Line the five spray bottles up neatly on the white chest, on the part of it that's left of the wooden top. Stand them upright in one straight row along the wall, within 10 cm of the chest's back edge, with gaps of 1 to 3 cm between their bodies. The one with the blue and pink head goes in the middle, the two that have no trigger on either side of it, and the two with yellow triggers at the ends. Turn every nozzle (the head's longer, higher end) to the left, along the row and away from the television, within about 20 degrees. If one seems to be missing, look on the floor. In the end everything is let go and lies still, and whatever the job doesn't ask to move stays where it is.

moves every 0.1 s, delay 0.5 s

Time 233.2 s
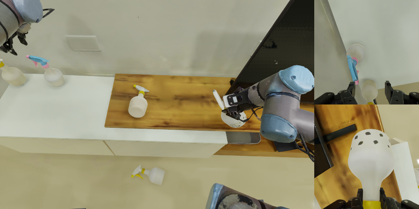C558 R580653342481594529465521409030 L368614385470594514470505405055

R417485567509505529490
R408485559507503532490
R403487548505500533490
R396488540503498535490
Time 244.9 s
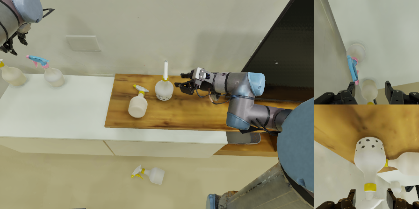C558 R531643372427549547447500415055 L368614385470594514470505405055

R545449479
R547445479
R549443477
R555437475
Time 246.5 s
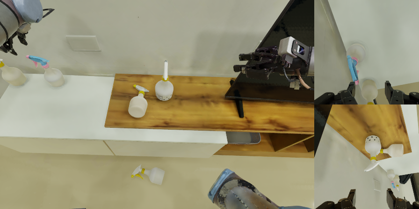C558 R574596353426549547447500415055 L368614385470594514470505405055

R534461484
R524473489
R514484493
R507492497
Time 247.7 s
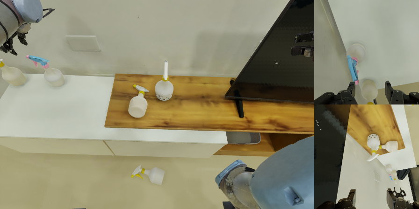C558 R595571344427549547447500415055 L368614385470594514470505405055

L558488519496518495500
L616475531493536491500
L609477528493534491500
L652466527492547488500
L618474517494537491500
L648466510493546489500
L613474504494535492500
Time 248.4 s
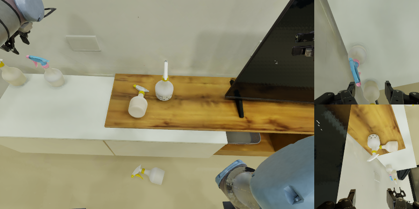C558 R596571344427549547446501416055 L375612387473595515462504407055

L627470497494539491500
L610473493495534492500
L583479493496525494500
L555486494497517496500
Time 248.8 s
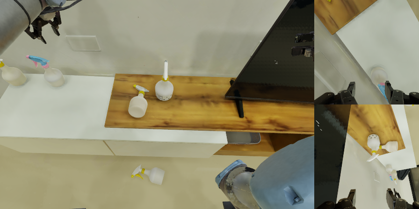C558 R596571344427549547446500416055 L403606393485598516436503423055

L530493496498509497500
L515497498499505498500
L507499499
L504500500
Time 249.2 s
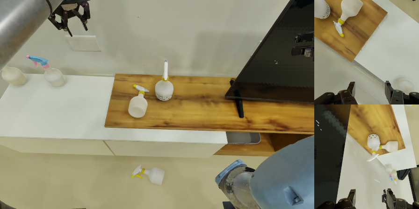C558 R595571344427549547446501416055 L435598393499599514414506449055

hold
hold
hold
hold
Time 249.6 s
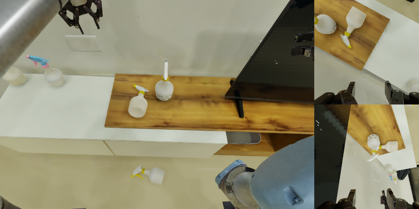C558 R595571344427549547446500416055 L443597392502599512411507456055

hold
L520507502499503501500
L575527503497514502500
L646554497493527503500
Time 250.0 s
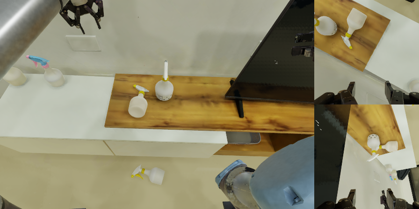C558 R595571344427549547446501416055 L444597392502599512410507456055

L635550496494525502500
L607540495495520502500
L637552480494525502500
L605540482495520502500
L636554467494526503500
L605542472495520502500
L598540469496519502500
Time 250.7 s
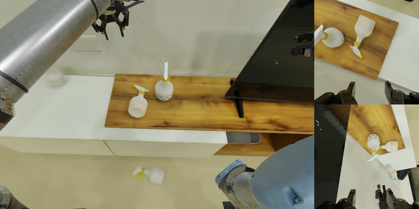C558 R595571344427549547446501416055 L472607393502600507404504473055

L567528477497513501500
L543518485498508501500
L524510491499504500500
L512505496
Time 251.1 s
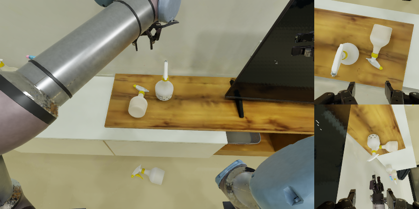C558 R595571344427549547447501416055 L496617389501600503401502488055

L505502498
L503501499
hold
hold
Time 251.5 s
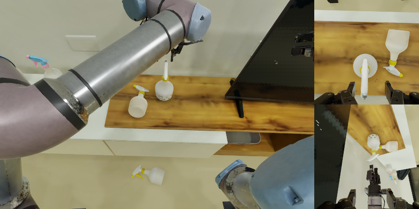C558 R595571344427549547447501416055 L514624383500600500400500501055

hold
hold
hold
hold
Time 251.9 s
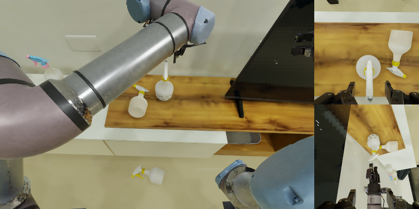C558 R595571344427549547447501416055 L517625382500600500400500502055

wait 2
L500519500
L499555498
L499572496
L498564496
L499546496
L499527497
L500514498
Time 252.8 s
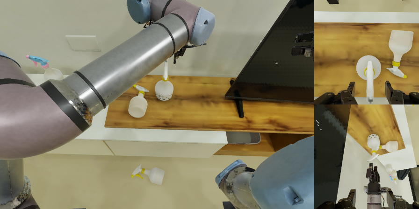C558 R595571344427549547447501416055 L517628382500600499400500502055

L500507499
L501503499
hold
hold
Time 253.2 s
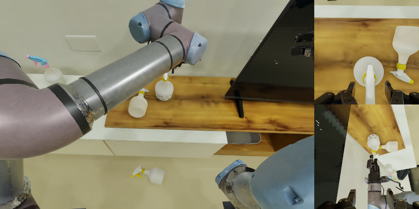C558 R595571344427549547447501416055 L516642381501600500400501502055

hold
hold
hold
hold
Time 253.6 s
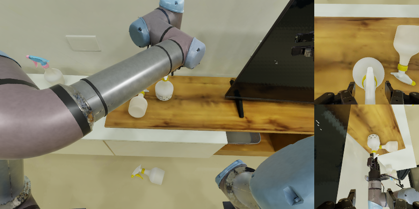C558 R595571344427549547447501416055 L516644381501600500400501502055

L500499501500501501460
L500499501500501501460
L500500501500500500460
hold
L500500500500500500460
L500500500500500500471
L500500500500500500483
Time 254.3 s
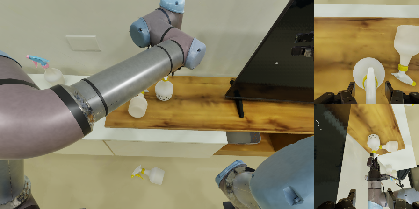C558 R595571344427549547447501416055 L516644381500600500400500502055

L499500500500500500484
L499500500500500500484
hold
hold
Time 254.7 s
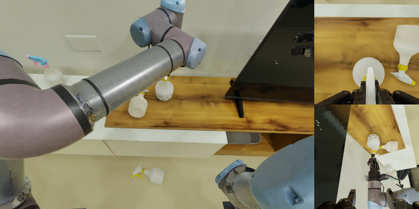C558 R595571344427549547447501416055 L516644381500600500400500502017

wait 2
L500476499
L500452499
L487440496499499494490
L474434493498497488490
L462437490497495482490
L454440488496494478490
L450442487496493476490
L448443486496493475490
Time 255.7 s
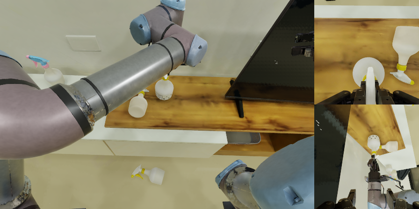C558 R595571344427549547447501416055 L516640381500600499400500502017

L460457489497495481490
L472470493498496487490
L484482496499498492490
L492490498500499496490
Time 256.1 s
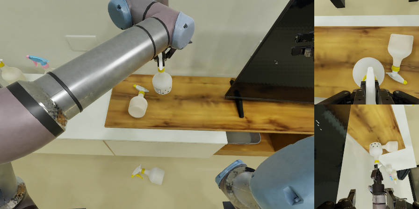C558 R595571344427549547447501416055 L507623379515599497401515498017

L496495499
L498497499
L499498500
hold
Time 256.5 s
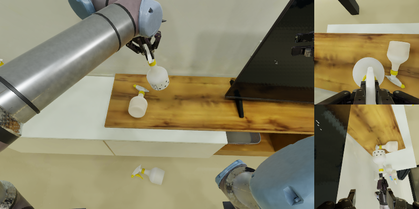C558 R595571344427549547447501416055 L499614376529596495404529493017

hold
hold
hold
L486504505499496503490
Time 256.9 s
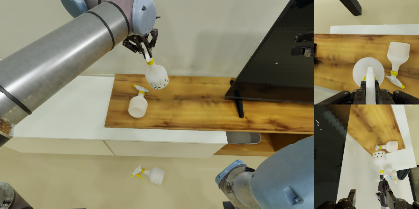C558 R595571344427549547447501416055 L497612376532595495405531493017

L446514518498486510490
L387528531495471519490
L393526528495473518490
L339536530493461526490
L372528520494470521490
L321533513493459529490
L360525506494468523490
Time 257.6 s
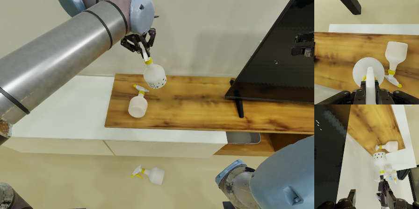C558 R595571344427549547447501416055 L490614378528596497405527486017

L394518502496476517490
L356519490494467523490
L387515490495474518490
L337516475493464527490
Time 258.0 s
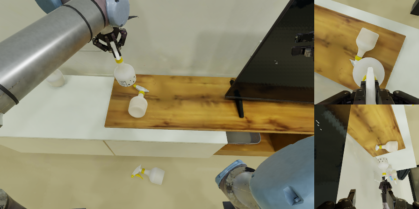C558 R595571344427549547447501416055 L456621385510599498409508459017

L371512477494472521490
L346510462493467526490
L385507468495475520490
L380505461494474521490
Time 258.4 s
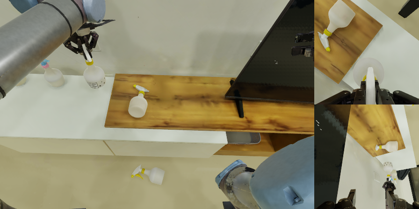C558 R595571344427549547447501416055 L423625385493600494423490437017

L400503464495478518490
L427502472496484513490
L453502481497490508490
L474502489498495504490
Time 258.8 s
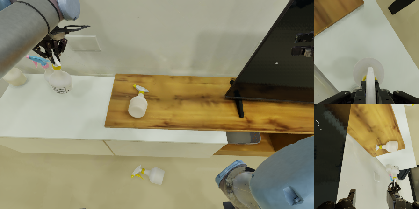C558 R595571344427549547446501416055 L389628379476596485446474420017

L487502494499497502490
L494502497
L497502498
L499502499
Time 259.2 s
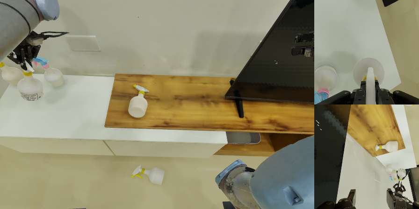C558 R595571344427549547446501416055 L367628372467591477464465414017

L500502499
hold
hold
hold
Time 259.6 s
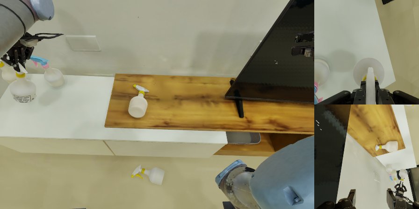C558 R595571344427549547446501416055 L364628370466591476466464413017

hold
hold
L495504506503497497490
L479516521509488490490
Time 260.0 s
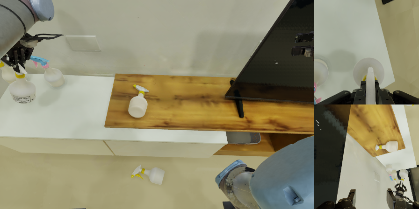C558 R595571344427549547446501416055 L364629370466591475467463413017

L454528540518477481490
L428535556526469473490
L412534562531466471490
L415527554528471475490
L435517539521479482490
L458508523513487489490
L476503512508493495490
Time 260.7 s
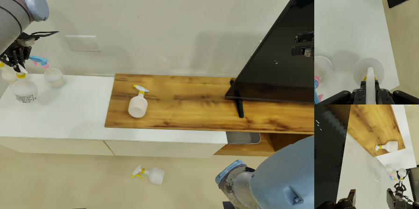C558 R595571344427549547446501416055 L360632374474594478472471408017

L488501506504497498490
L494500503
L497500502
hold
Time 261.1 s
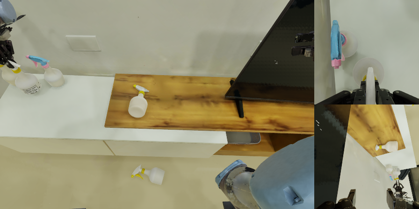C558 R595571344427549547446501416055 L340640388500600499494499400017

hold
hold
hold
hold
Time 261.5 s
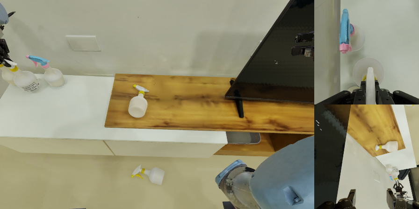C558 R595571344427549547446501416055 L337640389502600502497502400017

L501505513
L502517537
L504524548499500500490
L504522543
L503516530
L502510517
L502505508
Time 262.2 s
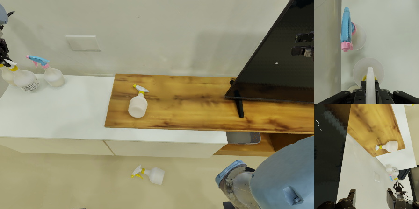C558 R595571344427549547446501416055 L336641391501600502497502400017

L502503504
L501502502
L501500500
hold
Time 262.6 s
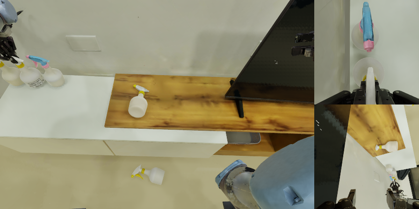C558 R595571344427549547446501416055 L337646401501600502497502400017

hold
hold
hold
hold
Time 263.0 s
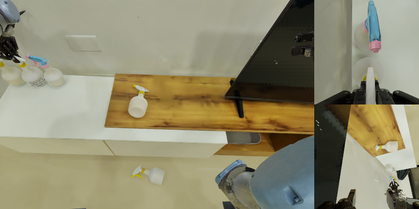C558 R595571344427549547446501416055 L337646402502600502497502400017

hold
hold
hold
hold
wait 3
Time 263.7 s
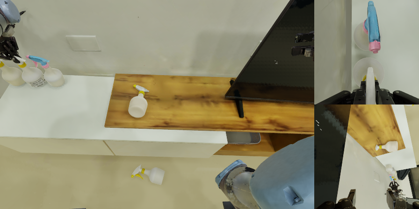C558 R595571344427549547446501416055 L338646401502600501497501400017

L499500500500500500540
L499500500500500500540
L499500500500500500540
L500501500500500500540
L500501500500500500538
L500501500500500500523
L500501500500500500509
L500501500500500500506
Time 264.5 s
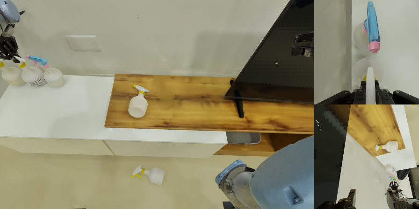C558 R595571344427549547446501416055 L337646401502600501497502400024

hold
hold
hold
hold
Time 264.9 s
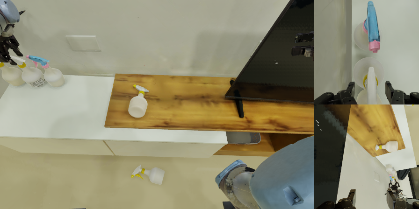C558 R595571344427549547446501416055 L337646401502600502497502400060

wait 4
L501476500
L501452499
L511441494501499507500
L522437489502498514500
L532440485503498521500
L539445482503497526500
L542447480504497529500
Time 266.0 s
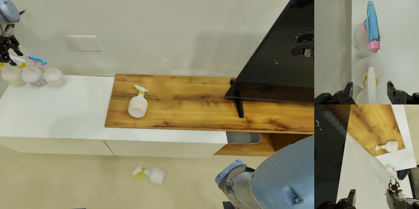C558 R595571344427549547446501416055 L337644401502600501497501400062

L544448479505496530500
L544448479505496531500
L545449479505496531500
L545449479505496531500
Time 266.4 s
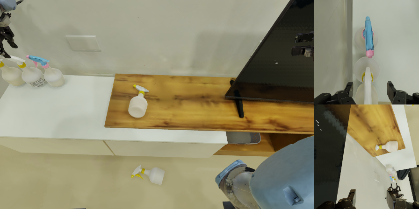C558 R595571344427549547446501416055 L343630399489599502498502400062

L545449478505496531500
L545449478505496531500
L545448478505496531500
L545448479505497531500
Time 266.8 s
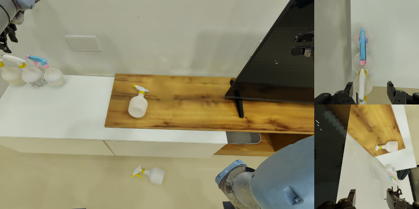C558 R595571344427549547446501416055 L352619394468595504500504400062

L545448479505497531500
L545448479505497531500
L546448479505497531500
L546447479505497531500
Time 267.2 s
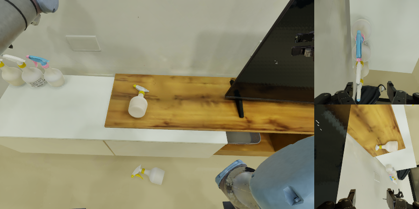C558 R595571344427549547446501416055 L364606389442581505502508400062

L547446479506497531500
L547446480506497531500
L547448480505497531500
L536460485504498523500
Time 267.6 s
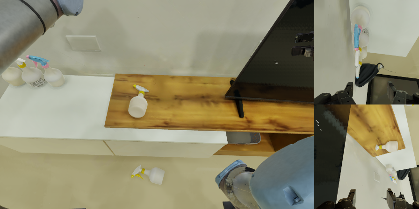C558 R595571344427549547446501416055 L374595383423563505503512401062

L525471491503500516500
L514483495502500509500
L508491498501501505500
L504495499
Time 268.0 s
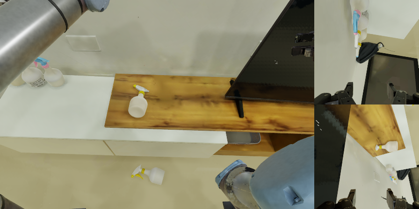C558 R595571344427549547446501416055 L385582378409541504503517401062

L503497500
L502498500
L501500501
hold
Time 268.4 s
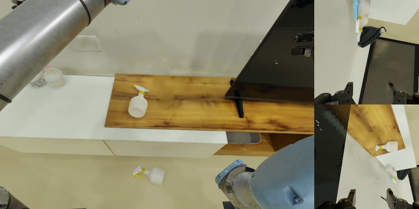C558 R595571344427549547446501416055 L391576376404529504501519402062

hold
hold
L503505501501498498500
L513518502506495495500
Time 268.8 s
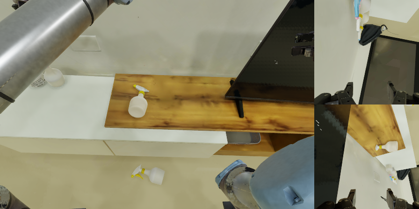C558 R595571344427549547446501416055 L391575376404527505500520402062

L529537503512489490500
L550560506519482485500
L574585508526475480500
L597608509530468475500
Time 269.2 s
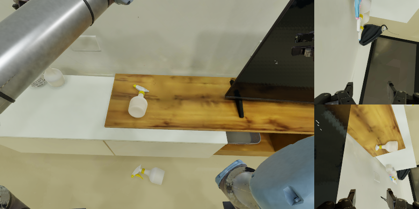C558 R595571344427549547446501416055 L392575376404527505500520402062

L582589507525474480500
L599603508526470477500
L575575505518477483500
L596592506520472480500
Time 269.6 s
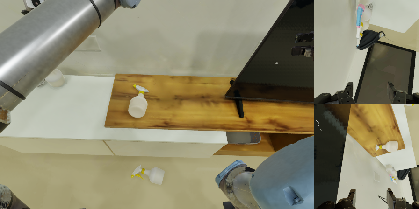C558 R595571344427549547446501416055 L398583377406534500510528404062

L574570504515478485500
L598588505517472481500
L618601504518467478500
L599583503515473481500
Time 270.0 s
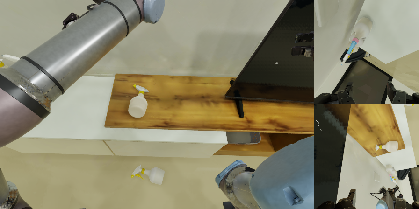C558 R595571344427549547446501416055 L421609379417554488541545420062

L613589501514470479500
L583564500509478485500
L593568499509475484500
L595567498507475484500
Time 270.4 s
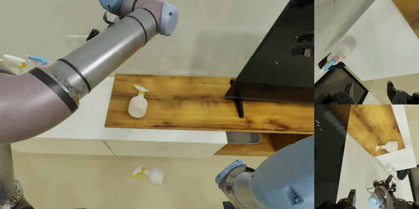C558 R595571344427549547446501416055 L442629380429568480563547438062

L593564497506476484500
L578552497504480487500
L554535497503486491500
L533521498501492495500
